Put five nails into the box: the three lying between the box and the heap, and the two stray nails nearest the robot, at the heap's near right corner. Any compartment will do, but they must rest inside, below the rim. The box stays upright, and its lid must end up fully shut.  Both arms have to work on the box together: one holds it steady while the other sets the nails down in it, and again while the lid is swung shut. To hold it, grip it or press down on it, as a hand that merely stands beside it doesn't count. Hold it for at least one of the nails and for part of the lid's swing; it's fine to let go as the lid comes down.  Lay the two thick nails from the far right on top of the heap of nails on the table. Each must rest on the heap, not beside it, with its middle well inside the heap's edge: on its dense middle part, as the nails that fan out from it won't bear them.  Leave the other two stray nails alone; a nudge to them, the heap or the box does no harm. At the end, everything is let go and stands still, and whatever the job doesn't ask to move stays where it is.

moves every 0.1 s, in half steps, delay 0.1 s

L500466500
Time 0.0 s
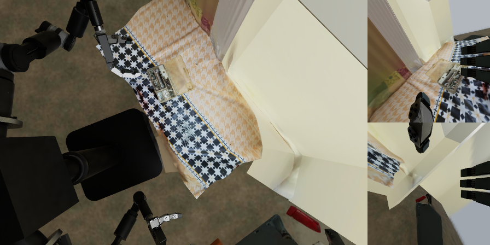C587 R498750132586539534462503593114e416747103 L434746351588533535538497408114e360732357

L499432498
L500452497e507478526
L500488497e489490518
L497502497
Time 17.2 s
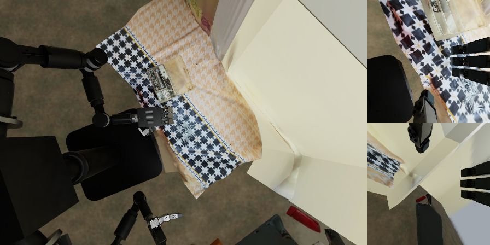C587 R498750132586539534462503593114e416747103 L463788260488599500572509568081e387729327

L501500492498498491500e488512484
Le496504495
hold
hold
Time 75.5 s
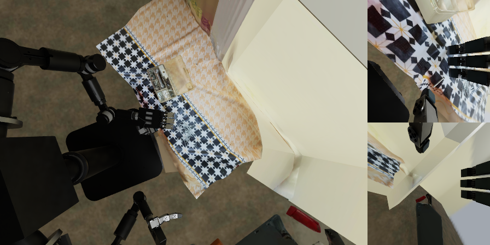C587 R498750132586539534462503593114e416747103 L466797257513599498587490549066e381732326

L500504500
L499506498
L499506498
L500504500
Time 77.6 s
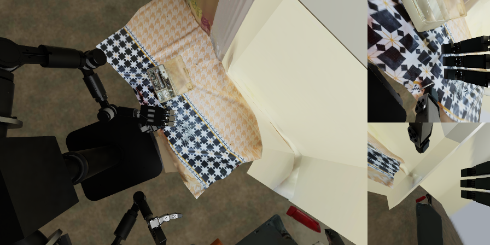C587 R498750132586539534462503593114e416747103 L470791260513599497587490549038e384730331

hold
hold
hold
L502492499500502500522
L502484499500502500522
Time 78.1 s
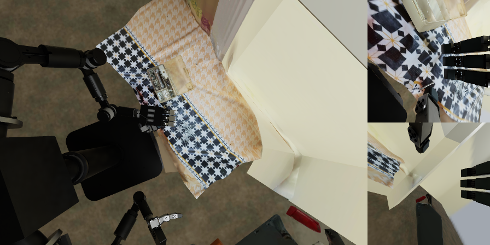C587 R498750132586539534462503593114e416747103 L470791260513599497587490549046e384729331

L500482500500500500526
L498484501500500500520
L500490500500500500505
hold
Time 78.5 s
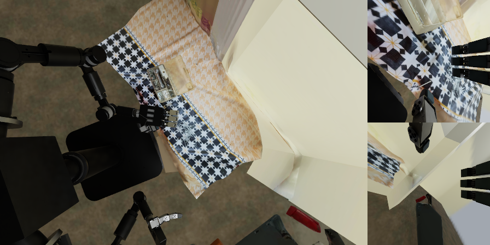C587 R498750132586539534462503593114e416747103 L470788260513599497587490548081e384728333

hold
hold
L498502501501504502500e502494511
L486502502504518510500e509478540
L466502506507530520500e514456573
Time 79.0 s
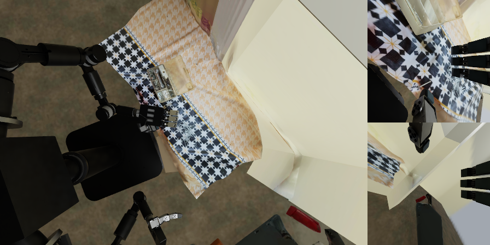C587 R498750132586539534462503593114e416747103 L469788259511599498589491545080e385726336

L445502511508536525500e513444584
L440498513506534522500e506444577
L455496513505524514500e501462552
L483496507502510506500e500484521
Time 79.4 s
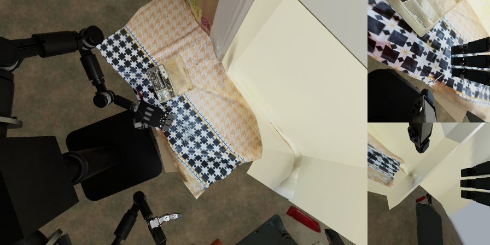C587 R498750132586539534462503593114e416747103 L458788261496600502597504522080e387717350

L496500501
hold
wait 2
L491508502500504500500
L484518503500506500500
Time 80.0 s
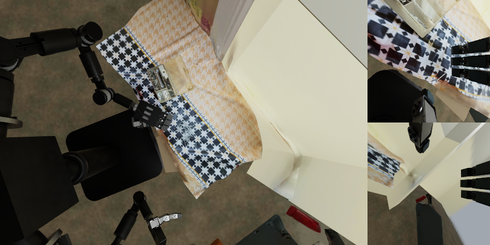C587 R498750132586539534462503593114e416747103 L457788261494600502598505519080e387716353

L481522503500506500500
L481520503500506500500
L487522501
L492524497
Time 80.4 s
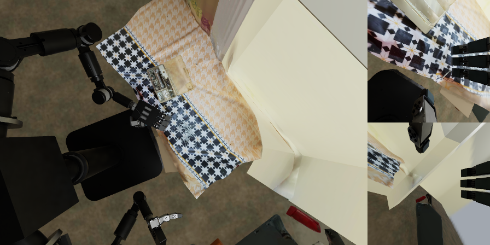C587 R498750132586539534462503593114e416747103 L454792262494600502599505516080e385717353

L490526498
L493514495
L496504498
L495502491500486500500
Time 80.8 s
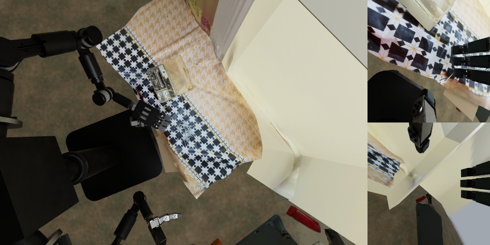C587 R498750132586539534462503593114e416747103 L453795262496600503599504516080e384720350

L495502483501472502500
L493504477498468504500
L493502477497468503500
L494502478498470501500
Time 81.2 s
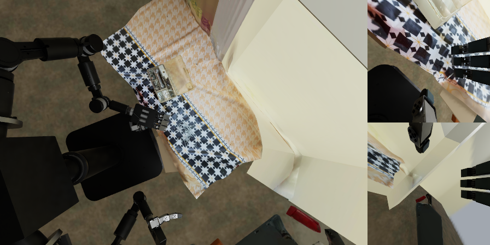C587 R498750132586539534462503593114e416747103 L453795258495600502592504538080e381726341

L496502477498470501500
L497502476498468501500
L500502476498468501500
L501502477498470501500
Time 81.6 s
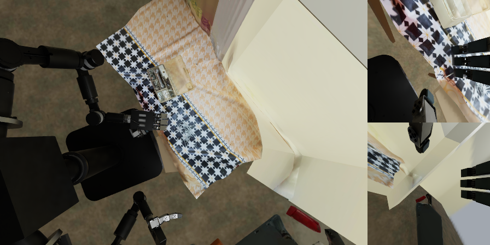C587 R498750132586539534462503593114e416747103 L453795255494600500582505557080e379733329

L501502477498470501500
L503502482500482500500
L502502487
L500500494
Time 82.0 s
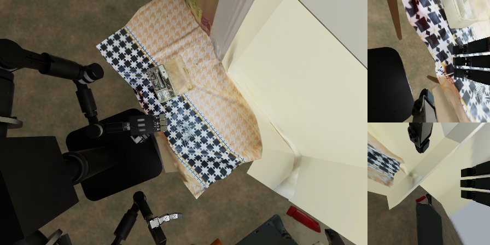C587 R498750132586539534462503593114e416747103 L453795251494600499572505569080e376737315

L502500496
L504496499
L507490502
L507478502
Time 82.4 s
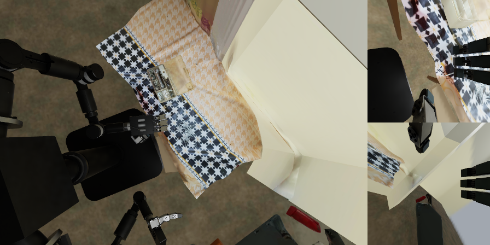C587 R498750132586539534462503593114e416747103 L454795250494600499572505569080e377736315

L507468502
L518466503498500501491
L527468503498500501491
L518482503
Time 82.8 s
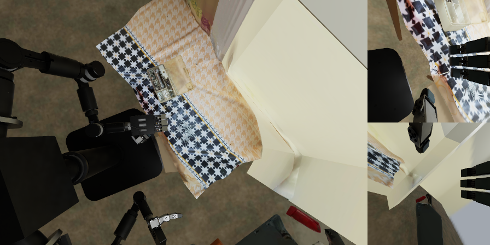C587 R498750132586539534462503593114e416747103 L456789251493600499572506569070e379735317

L506496500
hold
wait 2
L505508503501508492500
L514516507499516487500
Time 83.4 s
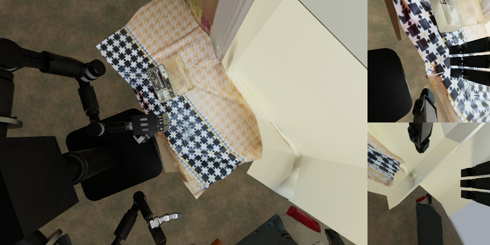C587 R498750132586539534462503593114e416747103 L459787251495600498573505568070e380734318

L514516509501516489500
L512516511501514489493
L512514508501512489493
L511512506502512490500
